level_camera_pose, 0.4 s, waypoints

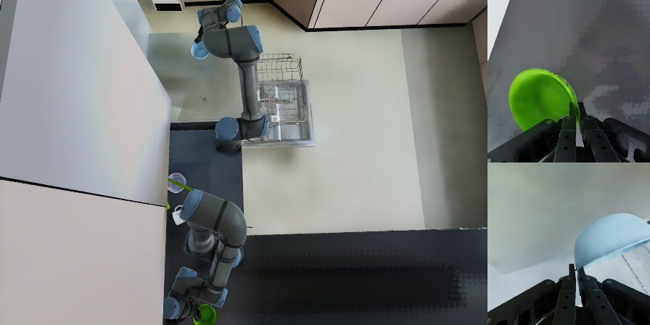R -271 1485 1013, -75 47 -46, 33 -35 -88, 5. L -222 1488 -416, 22 94 -26, -61 34 72, 6. Camera 2418, 0 98 20, 100 0 0
R432871503425547454533465412005 L445872146522594474439534572006

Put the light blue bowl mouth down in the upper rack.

R471868506415550485520504402000 L445872146522594474440534572000
